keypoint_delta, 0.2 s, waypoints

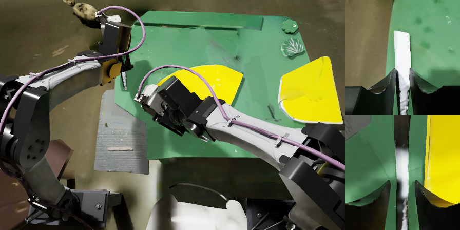R -25 720 191, -46 86 23, 44 -1 90, 35. L -200 719 398, -15 74 65, 98 4 18, 19. Camera 739, -4 96 28, 100 4 0

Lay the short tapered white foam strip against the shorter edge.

R502466499486490510491487518 L499475499492490508515493512
